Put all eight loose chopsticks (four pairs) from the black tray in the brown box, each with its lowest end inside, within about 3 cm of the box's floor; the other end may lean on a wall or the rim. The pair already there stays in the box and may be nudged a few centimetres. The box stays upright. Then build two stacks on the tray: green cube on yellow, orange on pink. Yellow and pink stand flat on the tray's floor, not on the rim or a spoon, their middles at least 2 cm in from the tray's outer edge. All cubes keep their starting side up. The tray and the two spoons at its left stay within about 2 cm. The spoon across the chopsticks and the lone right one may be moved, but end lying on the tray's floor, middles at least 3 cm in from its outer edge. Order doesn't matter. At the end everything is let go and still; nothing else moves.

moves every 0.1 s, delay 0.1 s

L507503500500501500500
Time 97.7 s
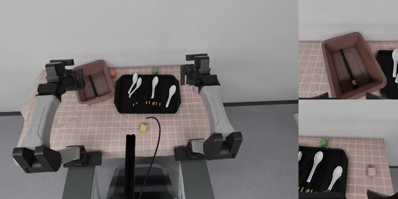C561 R554686383494568573600500508073 L407684374497566575600499504073

L514506501499502500500
L530516501497505500495
L541527501495506500495
L553540502492507501492
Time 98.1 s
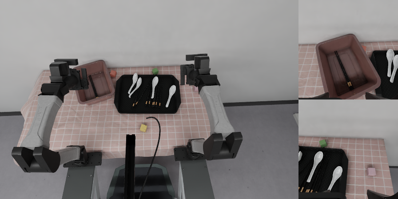C561 R554686383494568573600500508073 L414683375503564577600499498068

L557555500488506502500
L560562499487505503492
L558561498487505503500
L557558498488505504491
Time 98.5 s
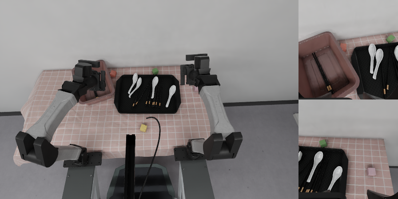C561 R554686383494568573600500508073 L437693378513567573599498484058

L556557498489505504500
L557555499490505504492
L557551501491505503500
L555548504493506503493
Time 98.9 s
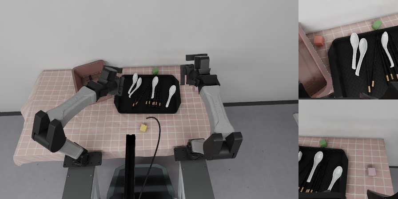C561 R554686383494568573600500508073 L458709379518575564596499474048

L554546506494506502500
L545549504495506502495
L538553502494506502500
L522549499494504503500
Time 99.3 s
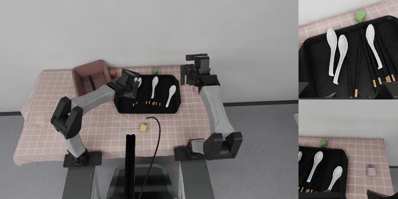C561 R554686383494568573600500508073 L476723382523578558594498465040

L512542498495503502500
L505532498497502501500
L502529496497501501500
L497528491495501503500
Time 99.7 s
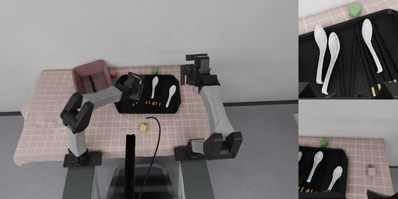C561 R554686383494568573600500508073 L481731384525577558593498463040

L494528488494501504500
L494526487494501504500
L494525487494501504500
L494525487494501504500
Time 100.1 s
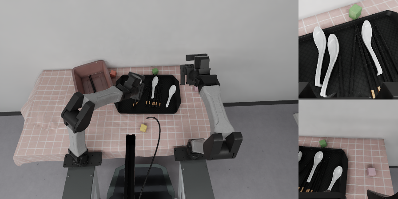C561 R554686383494568573600500508073 L482732385525577559593498463040

L494525487494501504500
L494522489495501503500
L496514492496501502500
L499505497
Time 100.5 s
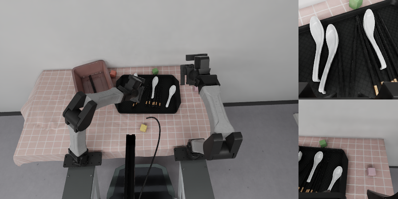C561 R554686383494568573600500508073 L480738382523580555593499463040

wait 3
L499502500
L499506500499500501500
L498510499
L498514498498500502500
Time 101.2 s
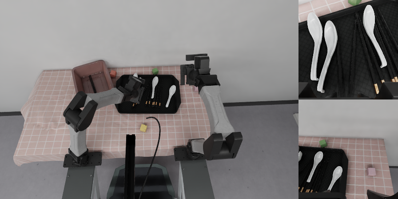C561 R554686383494568573600500508073 L480739381523581554593498462040

L498514498498500503500
L498513498498500503500
L498508499
L499505499
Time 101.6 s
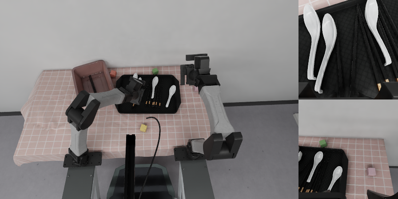C561 R554686383494568573600500508073 L480742381522583552593499462040

L499505499
L499505499
L499505499
L499505499
L499505499
L499505499
L499504499
L499504499
L499504499
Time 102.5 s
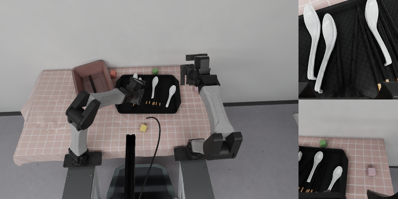C561 R554686383494568573600500508073 L480742381522582552593500462040

L499501499
L499498499
L499498499499500500468
L499498500499500500468
L500499499499500500481
hold
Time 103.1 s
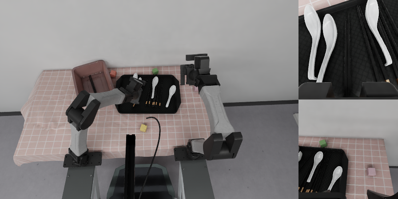C561 R554686383494568573600500508073 L480742381521582552593500462011

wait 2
L500492500500500499500
L501485501501500498500
L504469504505500495500
L506452507508500492500
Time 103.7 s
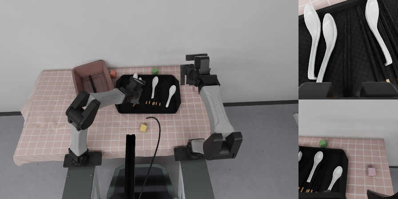C561 R554686383494568573600500508073 L480742381521583552593500462010

L505444507509500491500
L505439507510499490500
L491438505509497492500
L476440502506496495500
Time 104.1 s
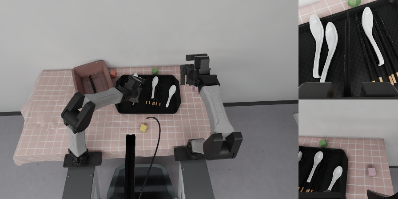C561 R554686383494568573600500508073 L480733380524580554592498462010

L456441502505494496500
L438442506505492496500
L426448508504492498500
L423454508504494499500
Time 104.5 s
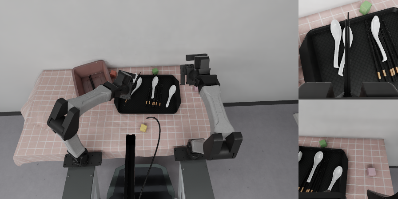C561 R554686383494568573600500508073 L462719379520581555595497470010

L425461508503496500500
L425466508503497500500
L426473510503497500500
L426477513504497501500
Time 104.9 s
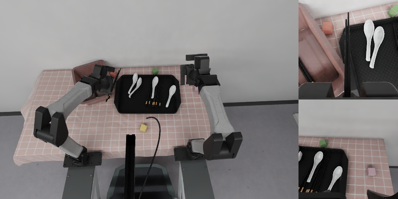C561 R554686383494568573600500508073 L437713380514584553598497480010

L432488517504498501500
L438497522505499502500
L453514528505500502500
L463530532504501502500
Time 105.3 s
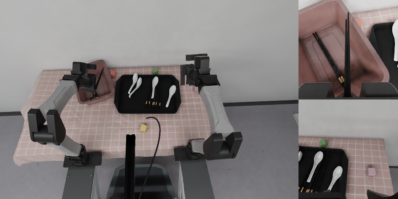C561 R554686383494568573600500508073 L417715384509585553599498486010

L477535526503501501500
L485535519
L492530510
L494528506
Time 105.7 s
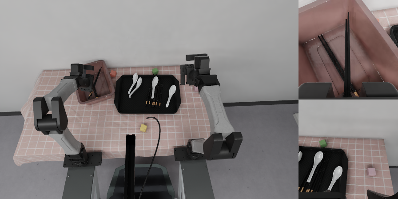C561 R554686383494568573600500508073 L410728392509584554599498486010

L493521502
L493516501
L493506501
L493499502503499501500
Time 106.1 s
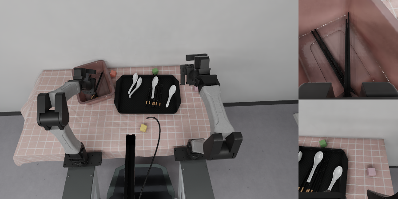C561 R554686383494568573600500508073 L411737392510584553599498485010

L493495503503500501500
L493494504503499501500
L493494504503499501500
L492494504503499501500
L493494504503500501500
L495495503
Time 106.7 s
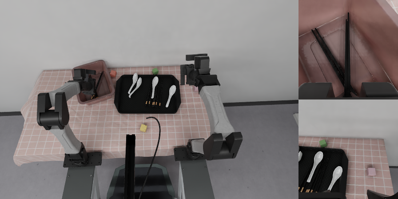C561 R554686383494568573600500508073 L409738393509584553599498486010

L498495502
L500495501
L500496501
L500496501
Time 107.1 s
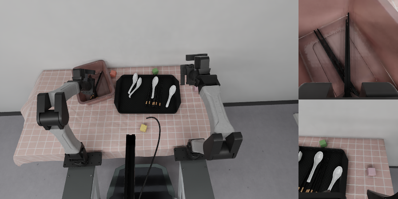C561 R554686383494568573600500508073 L409738393509584554599499485010

L500496501
L500496500
L500496500
L500496500
L500497501
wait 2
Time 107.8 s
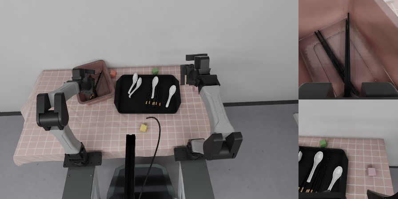C561 R554686383494568573600500508073 L409737393509583555599499485010

hold
L500500500500499500517
L500500500500499500517
L500500500500499500511
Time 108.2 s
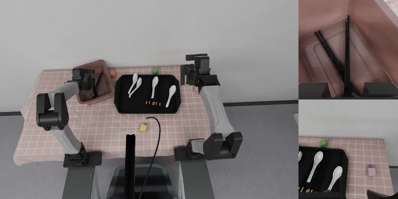C561 R554686383494568573600500508073 L409737393509583555599499485023

hold
hold
hold
hold
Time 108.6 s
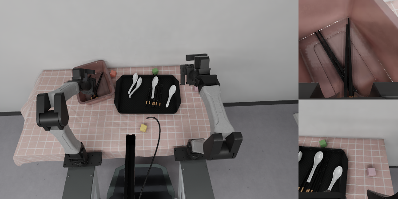C561 R554686383494568573600500508073 L409737393509583555599499485027

L500493501502500501500
L500485503505500501500
L500470505509500501500
L500460507511500501500
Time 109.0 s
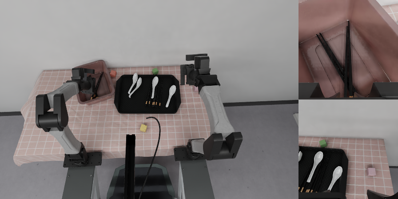C561 R554686383494568573600500508073 L409734394509581557599500485027

L504461505508500500500
L508467502504501500500
L526472498
L541468500500501500500
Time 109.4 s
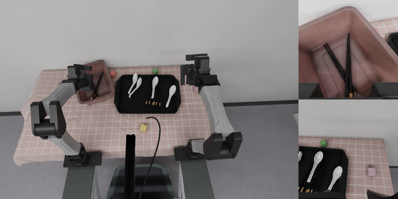C561 R554686383494568573600500508073 L409723393508577563599501485027

L564468499
L575471499502499499500
L579481495501497499506
L578489494500495499506
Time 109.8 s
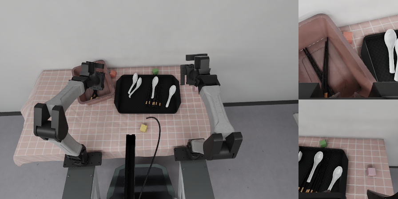C561 R554686383494568573600500508073 L431716391513578561598500479028

L576496494499494499506
L576505494497494500500
L576513493496494501500
L577515493497494501500
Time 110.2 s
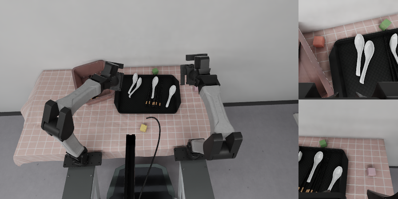C561 R554686383494568573600500508073 L458713387515578560597498478033

L576518493498494500506
L575520494498494500506
L570530494498495500505
L567538494498495500500
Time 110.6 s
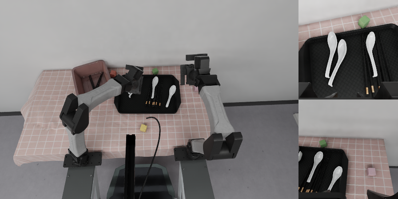C561 R554686383494568573600500508073 L487719384515580558598497479038

L549548495498496501500
L534553498498496501500
L519545500499497501500
L509536503499497502500
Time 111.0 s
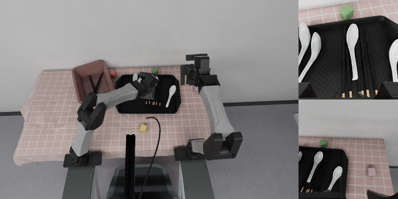C561 R554686383494568573600500508073 L500732382515581557598495480038

L504525501499498503500
L502522498499499503500
L502520498499500503500
L501520497498500504500
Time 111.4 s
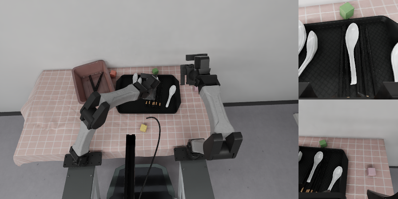C561 R554686383494568573600500508073 L501733384516580558598494482038

L499521495497500505500
L499521495498500504500
L499517497498500504500
L499510498
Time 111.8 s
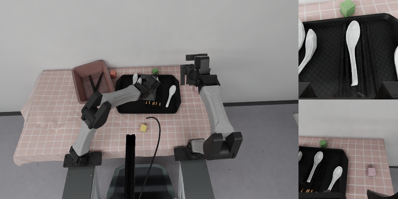C561 R554686383494568573600500508073 L500737383513581557598496483038

L501504498
L501500499
L502498499
L501498500
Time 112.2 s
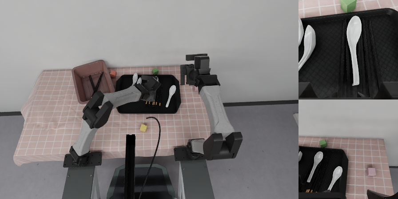C561 R554686383494568573600500508073 L500738383512582556598497482038

L501498500
L501498501
L501498501
L501498501
L501498501
L501498501
L501498501
L501498501
L501498501
L501498501
L501498501
L501498501
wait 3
L500502500
L499505500499500501500
L498508499
L497512499498500502500
L496514499498500502500
L496516499497500503500
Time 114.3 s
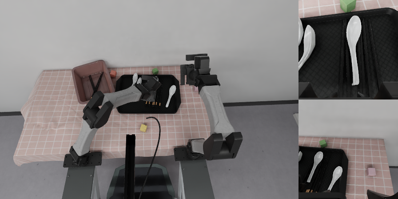C561 R554686383494568573600500508073 L500739383512582556598498482038

L497512499
L498509499
L499505499
L499504500
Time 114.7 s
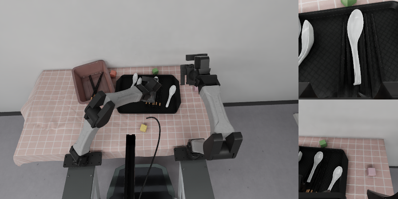C561 R554686383494568573600500508073 L500742382510583555598499482038

L499504500
L499504500
L499504499
L500503499
L500502499
hold
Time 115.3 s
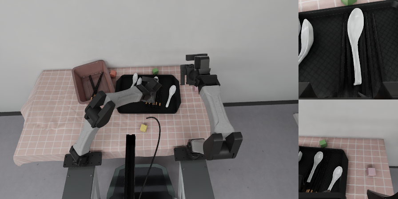C561 R554686383494568573600500508073 L500742382510583554598500482038

hold
hold
L500501499500500500469
L500501499500500500469
L500501500500500500481
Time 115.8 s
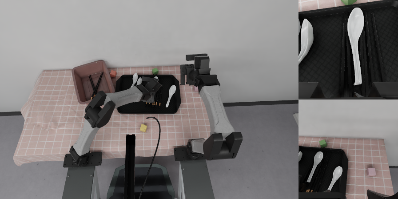C561 R554686383494568573600500508073 L500742382510583554598500482010

hold
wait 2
L493499503
L487499506500499499500
L483496506
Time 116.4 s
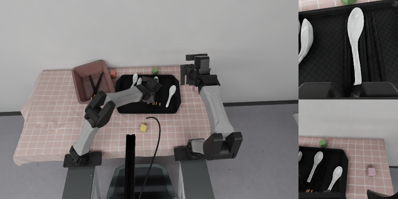C561 R554686383494568573600500508073 L500742383511583555598499482010

L477494506501499500500
L480480505503499499500
L483466506505499497500
L488454507507499495500
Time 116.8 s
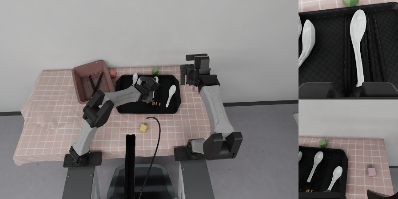C561 R554686383494568573600500508073 L497742383512583555598497483010

L494444508509499493500
L491446505507499494500
L484454500505499497500
L461460497502497500500
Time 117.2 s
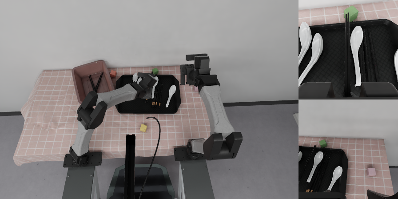C561 R554686383494568573600500508073 L498731385516579559598492483010

L442462496501496501500
L423463498500495502500
L417464500501496501500
L414468499501497501500
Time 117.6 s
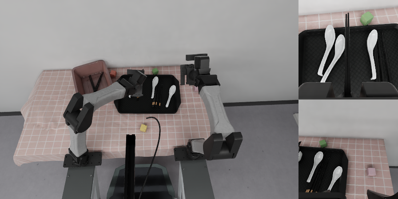C561 R554686383494568573600500508073 L480722383512580559599494488010

L414473497500498502500
L415478495499499503500
L416481495499500503500
L417486496499501503500
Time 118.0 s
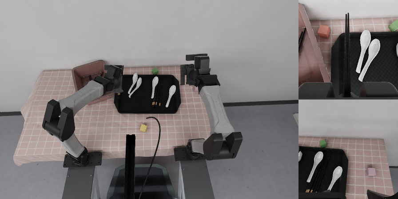C561 R554686383494568573600500508073 L452715384506580559600495496010

L419490496498501503500
L422498498498501503500
L425505500498502503500
L437519504498503502500
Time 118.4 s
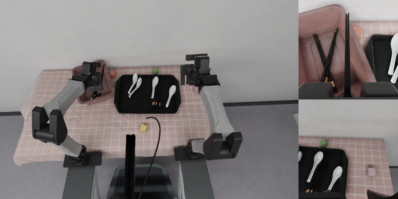C561 R554686383494568573600500508073 L424714385501582557600497502010

L448528509499503502500
L469538509498504502500
L483544504496504502500
L494541498496503501500
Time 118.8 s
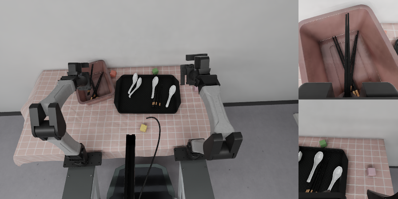C561 R554686383494568573600500508073 L408721391499581558600499504010

L496536496497502501500
L495530493
L495527492
L495518491
